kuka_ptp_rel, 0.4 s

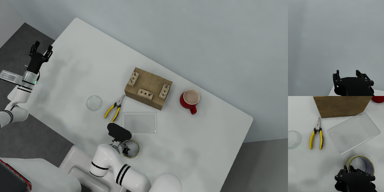R joints 47 98 -159 -106 35 77 95, 244 -122 43, 21 1 -98, 4 -100 0, 14. L joints -16 -119 32 8 -142 -75 161, 453 421 176, 98 16 14, 16 -99 5, 62. Camera 258 -222 986, 25 13 -96, 49 -87 1

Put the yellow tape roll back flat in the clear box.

R: PTP_REL {A1 1.14, A2 -1.38, A3 1.80, A4 -2.89, A5 2.11, A6 2.30, A7 0.28}
R: GRIP(0.0)
